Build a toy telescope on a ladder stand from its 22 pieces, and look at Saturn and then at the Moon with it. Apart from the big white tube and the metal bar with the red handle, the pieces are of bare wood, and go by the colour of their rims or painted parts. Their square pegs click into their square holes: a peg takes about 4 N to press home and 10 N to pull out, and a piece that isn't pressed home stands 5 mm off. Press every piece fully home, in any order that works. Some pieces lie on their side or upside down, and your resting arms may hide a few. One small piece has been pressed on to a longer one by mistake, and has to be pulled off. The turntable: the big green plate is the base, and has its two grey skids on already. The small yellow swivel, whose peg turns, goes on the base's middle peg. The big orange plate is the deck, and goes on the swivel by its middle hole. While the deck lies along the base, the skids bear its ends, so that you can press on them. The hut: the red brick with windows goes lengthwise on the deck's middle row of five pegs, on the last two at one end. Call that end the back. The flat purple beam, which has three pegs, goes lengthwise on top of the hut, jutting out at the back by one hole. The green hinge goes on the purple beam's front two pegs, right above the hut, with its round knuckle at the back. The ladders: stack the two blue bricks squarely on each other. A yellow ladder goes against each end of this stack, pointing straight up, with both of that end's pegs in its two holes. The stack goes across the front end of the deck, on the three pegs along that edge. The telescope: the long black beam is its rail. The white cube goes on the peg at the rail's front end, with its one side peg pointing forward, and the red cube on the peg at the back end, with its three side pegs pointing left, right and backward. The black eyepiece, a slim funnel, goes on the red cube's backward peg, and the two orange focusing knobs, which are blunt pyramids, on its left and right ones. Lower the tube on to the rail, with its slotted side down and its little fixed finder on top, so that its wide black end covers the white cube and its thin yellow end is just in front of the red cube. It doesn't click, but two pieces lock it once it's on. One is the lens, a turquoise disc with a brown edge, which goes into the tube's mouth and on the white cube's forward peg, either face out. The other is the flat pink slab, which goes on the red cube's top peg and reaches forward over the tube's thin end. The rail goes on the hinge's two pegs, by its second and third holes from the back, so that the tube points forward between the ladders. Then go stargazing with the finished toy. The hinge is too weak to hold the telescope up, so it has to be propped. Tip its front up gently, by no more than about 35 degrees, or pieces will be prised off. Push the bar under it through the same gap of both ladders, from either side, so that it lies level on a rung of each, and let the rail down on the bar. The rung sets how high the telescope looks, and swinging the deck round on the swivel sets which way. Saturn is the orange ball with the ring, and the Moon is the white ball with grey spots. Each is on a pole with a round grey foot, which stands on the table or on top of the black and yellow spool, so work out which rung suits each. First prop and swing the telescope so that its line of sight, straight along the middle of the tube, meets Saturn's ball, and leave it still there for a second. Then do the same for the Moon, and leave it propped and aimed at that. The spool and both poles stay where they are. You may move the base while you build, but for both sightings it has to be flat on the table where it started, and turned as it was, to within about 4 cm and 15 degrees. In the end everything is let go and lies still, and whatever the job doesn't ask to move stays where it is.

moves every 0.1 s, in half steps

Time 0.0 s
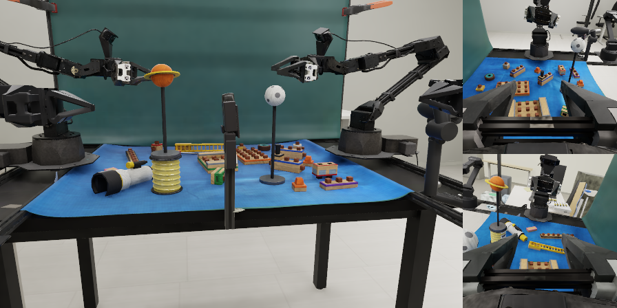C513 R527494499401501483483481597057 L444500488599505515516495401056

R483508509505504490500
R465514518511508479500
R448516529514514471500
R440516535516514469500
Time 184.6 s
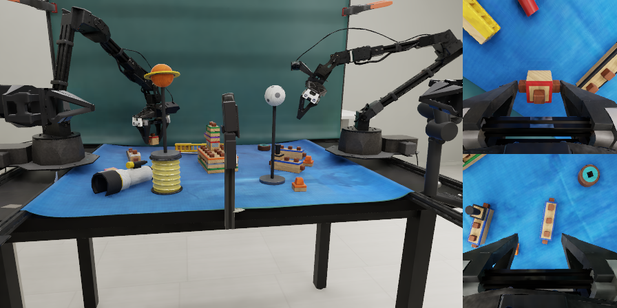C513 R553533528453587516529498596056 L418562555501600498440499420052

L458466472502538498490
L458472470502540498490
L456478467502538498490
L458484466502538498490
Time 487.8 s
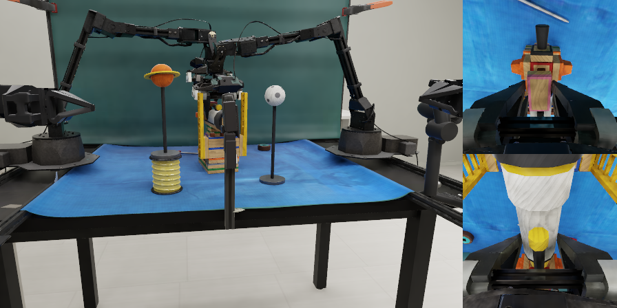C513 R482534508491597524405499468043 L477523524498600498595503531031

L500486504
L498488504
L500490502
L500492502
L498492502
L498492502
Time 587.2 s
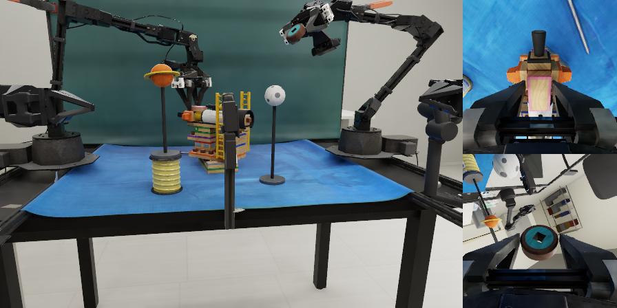C513 R538474477458545421570461441050 L464527516500600500555500583031

R478508493467522478490
R476510495465524476490
R474512497465524476490
R472514496465522476490
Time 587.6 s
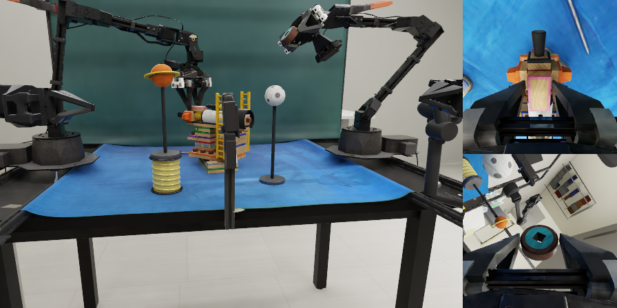C513 R534476476452535420556441441050 L464527516500600500555500583031

R466520496465522476490
R464528496463522474490
R456540496465524474490
R454548491465522474490
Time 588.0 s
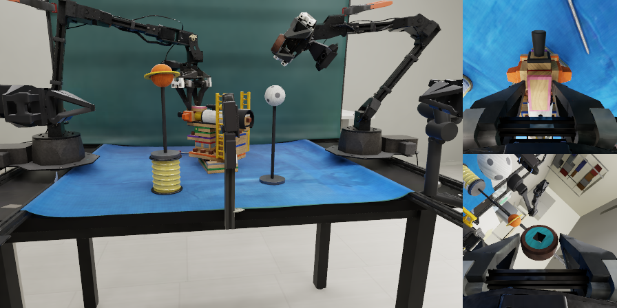C513 R526481477443526422538424447050 L464527516500600500555500583031

R459560490471520474490
R461568488475520475490
R467562490481516479490
R475566489483516477490
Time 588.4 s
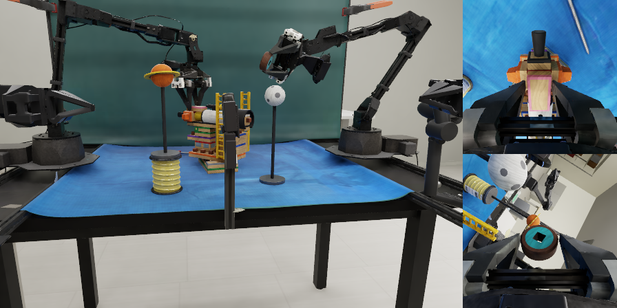C513 R519493477437524426521414454050 L464527516500600500555500583031

R476572493485518475490
R482562493489514479490
R488564495493514480490
R490572497493516478490
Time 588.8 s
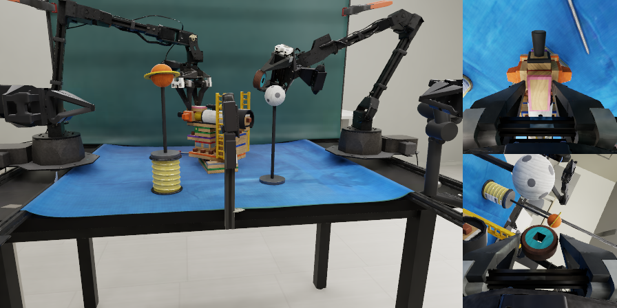C513 R515505478432529433505410456050 L464527516500600500555500583031

R492568496493514478490
R498572498495514478490
R500570500497514478490
R502568500499512478490
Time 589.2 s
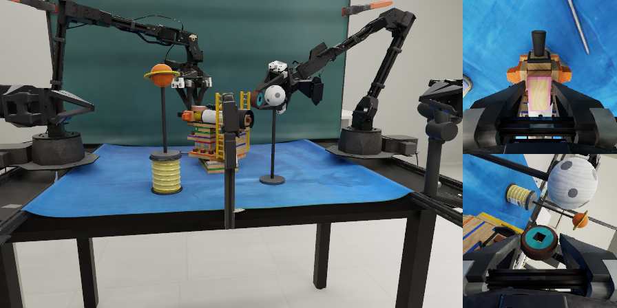C513 R513518479430538440489411457050 L464527516500600500555500583031

R504554498499510482490
R504544498499506486490
R504534500499504488490
R504530500497504490490
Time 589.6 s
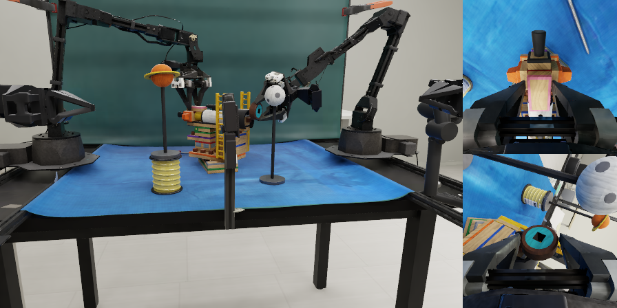C513 R513526480430544444480412456050 L464527516500600500555500583031

R502524500496504492490
R502520498496504492490
R502516498498502494490
R504516498498502494490
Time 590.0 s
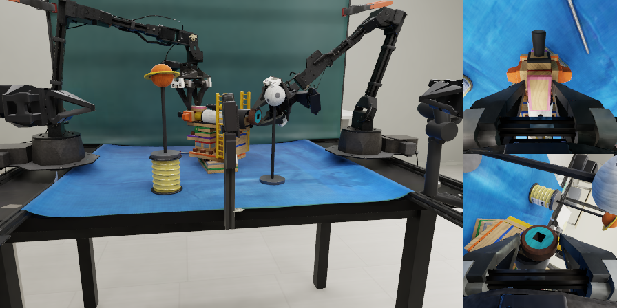C513 R513530482430547446476413457050 L464527516500600500555500583031

R502514498498502494490
R502514498498502494490
R504510496
R504502492
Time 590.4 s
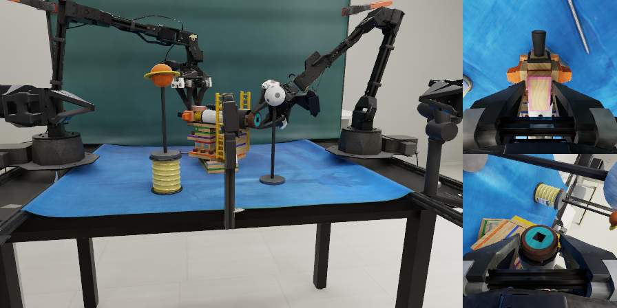C513 R512532483430549447473414456050 L464527516500600500555500583031

R504500492
R504500492
R504500492
R504500492
R504498492
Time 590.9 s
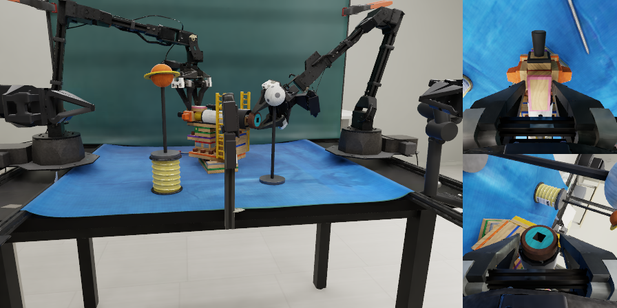C513 R513532482430549447473414457050 L464527516500600500555500583031

R504500494
R502500496
R500498496
hold
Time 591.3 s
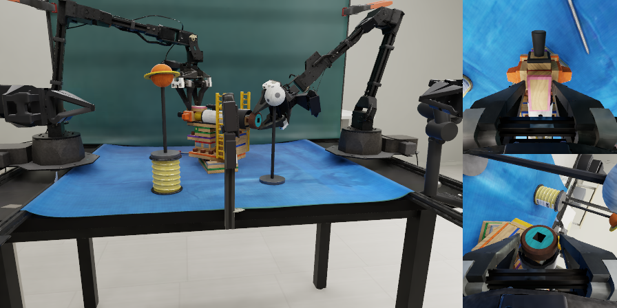C513 R513532482431549447473414457050 L464527516500600500555500583031

hold
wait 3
R498500504498498500490
R496500506
R491500512
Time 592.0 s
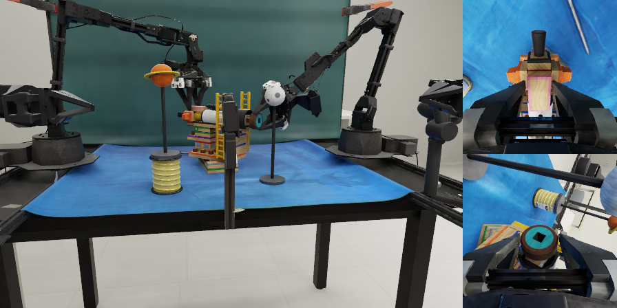C513 R513532481432548444473413458050 L464527516500600500555500583031

R487498513
R487498513
R487496511
R487494511
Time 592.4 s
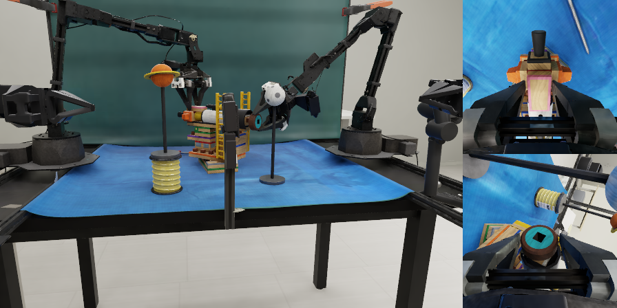C513 R513533482432548444472413458050 L464527516500600500555500583031

R487492511
R489494509
R489494509
R492496508
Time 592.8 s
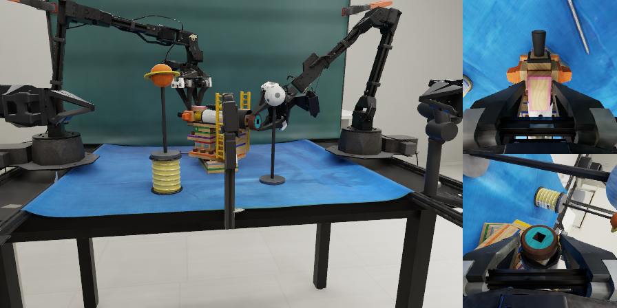C513 R513533482432548444472413458050 L464527516500600500555500583031

R490494507
R494496506
R496498504
R498498502
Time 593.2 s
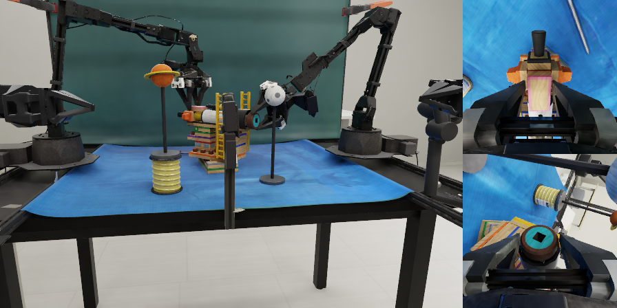C513 R512532483432548445473413458050 L464527516500600500555500583031

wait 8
R496500506
R489498509
R492498508
R496496502
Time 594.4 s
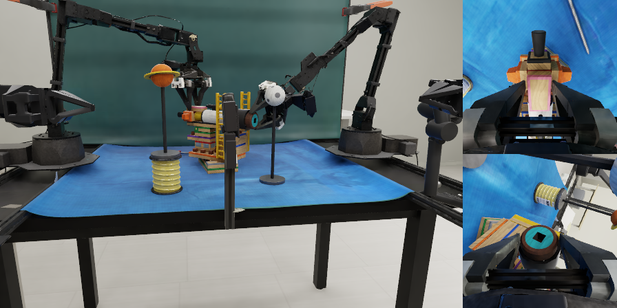C513 R511532484432548445473414457050 L464527516500600500555500583031

hold
hold
hold
hold
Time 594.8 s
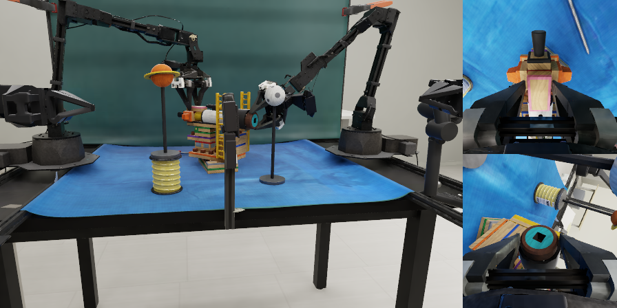C513 R511532484432548445473414457050 L464527516500600500555500583031

hold
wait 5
R496500504
R492500506
R490500507
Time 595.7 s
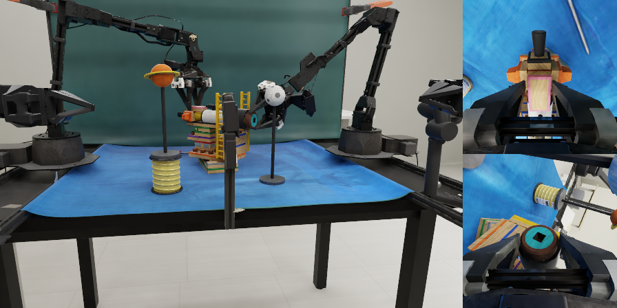C513 R510532484432548445473413458050 L464527516500600500555500583031

R489500509
R489500511
R487498513
R489500509
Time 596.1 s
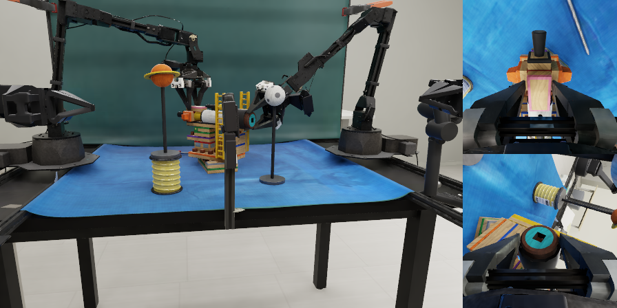C513 R509532484433548444473413458050 L464527516499600501555500583031

R487500513
R489500513
R491500514
R491498514
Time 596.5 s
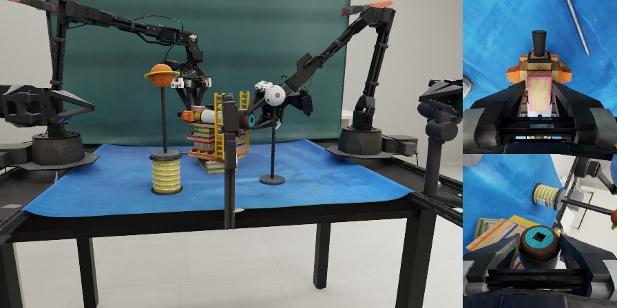C513 R508532484433548443473413458050 L464527517499600501555500583031

R491498516
R491498516
R491498516
R495498512
R502498508
R506498504
R508500504
R508498504
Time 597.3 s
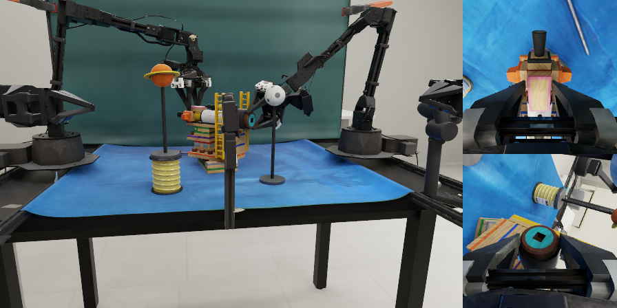C513 R509532484433548444473413458050 L464527517499600500555500584031

R508500502
R506500502
R506500502
R506500502
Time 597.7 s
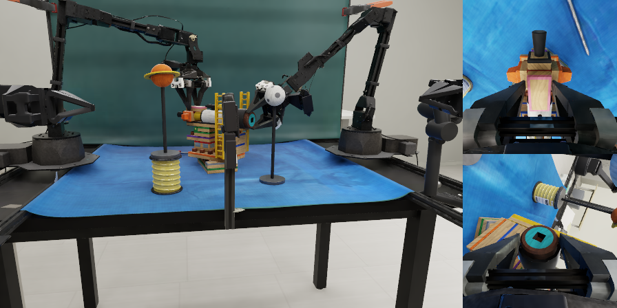C513 R509532484432548444473413458050 L464527517499600500555500584031

R506498502
R504502500
R504502500
hold
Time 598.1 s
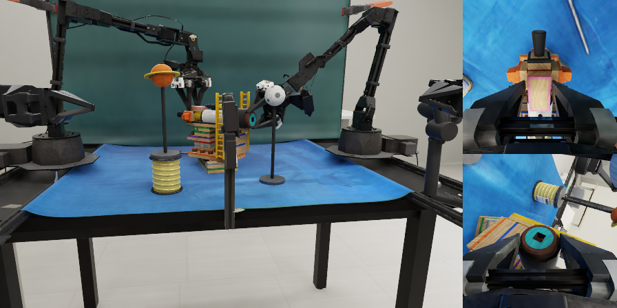C513 R509532485432548445473413458050 L464527516500600500555500584031

hold
hold
hold
R500502500500498500514 L498502500500500500514
R500502498500498500505 L498500500500500500513
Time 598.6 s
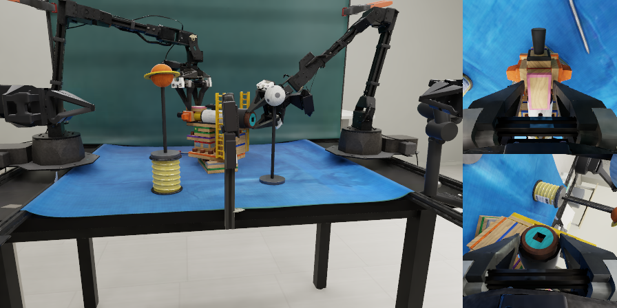C513 R509532485431548445473413458053 L465527515501600500555500583037

L498500502500500500509
R502502494 L491500512
R502502496 L489500515
R502502496 L489500515
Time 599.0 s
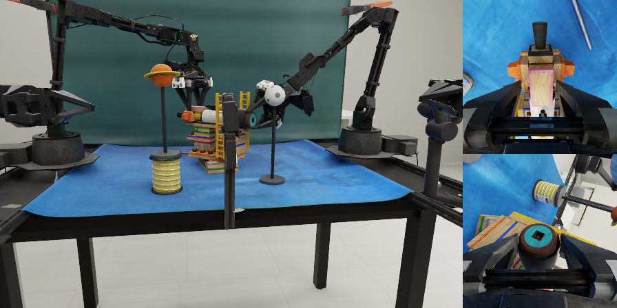C513 R509532485431548445473413458054 L465527515501600500556500583042

L491500512
R510494505 L494482508
R517488513 L498460502
R523480521 L491446516498496498500
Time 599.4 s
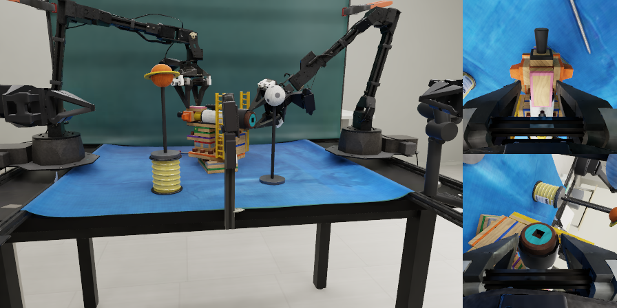C513 R511530486432548444474413458054 L464524516499600499555501583042

R525480523 L482438529498494494500
R523478521 L465460548496490492514
R519478519500500502500 L455480558496488492514
R517480517502498504500 L451498557494486492508
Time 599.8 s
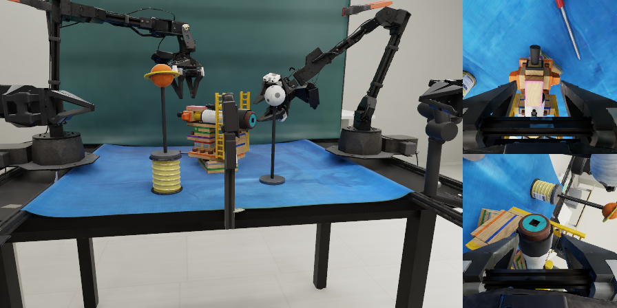C513 R514526489432547444476413457054 L457518524503600497550501586055

R513468519504492508500 L449512553494486492500
R509456523505488512500 L447522551494484492500
R505450524505488514500 L449524545494484492500
R504442528509486515500 L457536544497482490500
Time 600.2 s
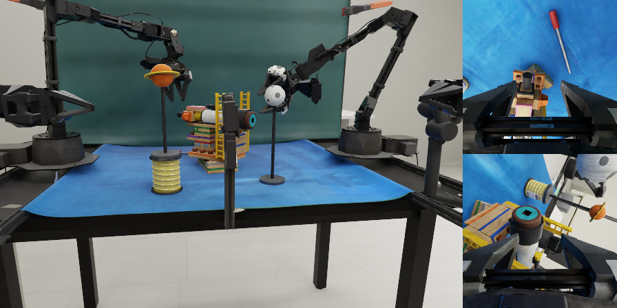C513 R517519493433544440485413453054 L448522533508600495542501591055

R508438531513482517500 L466554540497482490500
R508440531515482517500 L472558536497482490500
R510446531517482515500 L478566531497480488500
R514452531519480513500 L484574527497478490500
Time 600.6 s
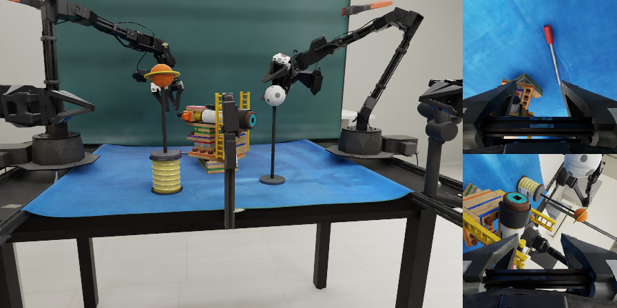C513 R519510497437544436499417444054 L442531540515599495531500595055

R514456529519480513500 L489574525497480490500
R513466527521482511500 L491582522496480492500
R511472523521482511500 L491590518496478494500
R511476519521484511500 L491590514496478494500
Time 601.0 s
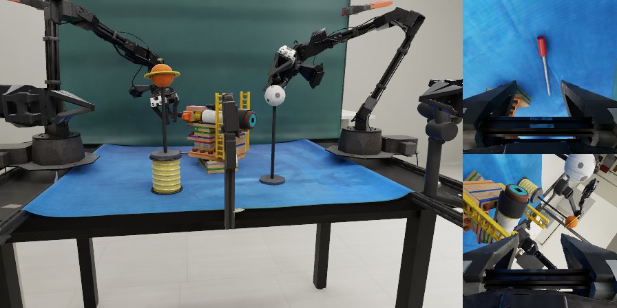C513 R522505501442548434512425435054 L440544544521598497519499598055

R509480519522482509500 L491588510496476496500
R505482516524482509500 L491580510496478496500
R503486516522484509500 L492572506496480498500
R499492512514490507500 L494554502496486500500
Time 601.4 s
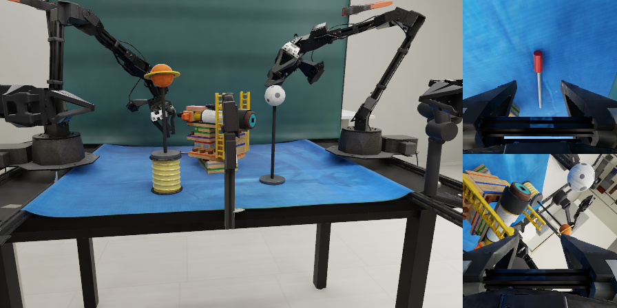C513 R525502503447553434523435428054 L439555546524597500508498600055

R499492516518486507500 L496532498496492500500
R501490520526480509500 L498520496
R501490520529474512500 L498516498
R501492522531474512500 L498516498
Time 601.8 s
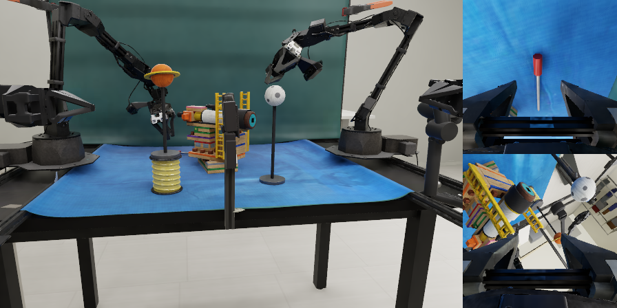C513 R526501505453560436537447424054 L438556546524597500506498600055

R499492520531472512500 L498516498
R497494518531472514500 L498510496
R495496518529470514500 L498506498
R493494514529468514500
